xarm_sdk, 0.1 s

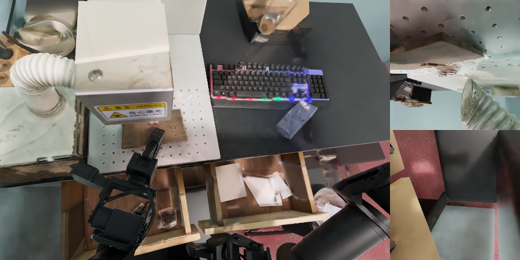R -14 -50 -160, 21 53 -82, -6 85 53, 99. L 282 43 33, 85 -40 -35, 31 -15 94, 27. Camera 157 28 497, 28 -17 -95, -14 -98 14
right.set_servo_cartesian([-13.9, -50.4, -160.4, 147.2, 12.1, 176.4])
right.set_gripper_position(791)
left.set_servo_cartesian([281.5, 43.4, 33.1, 110.3, -0.1, 64.7])
left.set_gripper_position(216)

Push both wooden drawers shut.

right.set_servo_cartesian([11.8, -48.4, -158.5, 147.3, 13.5, 173.1])
right.set_gripper_position(783)
left.set_servo_cartesian([273.6, 44.7, 31.2, 110.6, -0.1, 64.7])
left.set_gripper_position(221)
